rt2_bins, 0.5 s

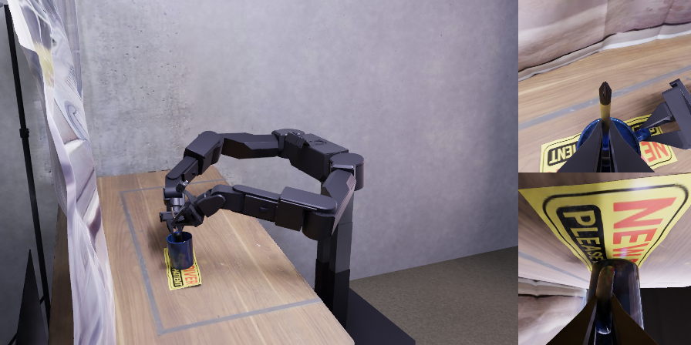R 727 96 64, 22 67 -70, -95 32 0, 11. L 747 161 158, 74 -41 -54, -48 -88 1, 6. Base. Camera 1164 1529 840, -44 -83 -34, -89 46 0

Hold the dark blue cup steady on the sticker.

0 128 128 128 128 128 128 140 128 126 128 128 128 127 139 128 128 128
